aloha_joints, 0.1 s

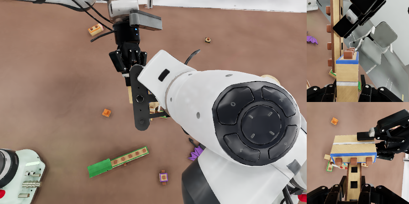R joints 2 -43 63 -133 18 132 -42, 221 -35 366, 51 14 -85, 84 12 53, 31. L joints -6 29 -44 -94 -30 83 75, 253 50 331, -85 -16 -51, -49 60 63, 39. Camera 5 1 790, 37 -2 -93, 2 -100 3
[-0.111, 0.501, -0.763, -1.638, -0.524, 1.442, 1.314, 0.42, 0.033, -0.744, 1.107, -2.313, 0.321, 2.302, -0.737, 0.34]

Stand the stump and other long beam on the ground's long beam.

[-0.116, 0.507, -0.758, -1.629, -0.521, 1.435, 1.306, 0.52, 0.033, -0.745, 1.106, -2.314, 0.324, 2.305, -0.738, 0.00]
